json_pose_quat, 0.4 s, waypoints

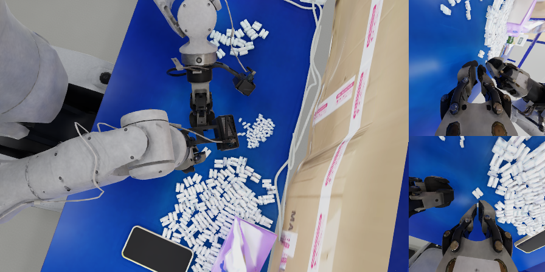R 393 -22 30, 26 17 -95, 46 -89 -3, 3. L 393 44 32, 27 -76 -59, 21 -55 81, 0. Camera 446 -127 790, -5 19 -98, 96 27 0
{"right": {"position": [0.393, -0.022, 0.030], "rotation": [0.053, -0.960, -0.232, -0.146], "gripper": 0.003}, "left": {"position": [0.393, 0.044, 0.032], "rotation": [0.448, 0.877, 0.156, 0.077], "gripper": 0.000}}

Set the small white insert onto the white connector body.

{"right": {"position": [0.412, -0.027, 0.035], "rotation": [0.105, -0.858, -0.491, -0.111], "gripper": 0.000}, "left": {"position": [0.395, 0.025, 0.027]}}
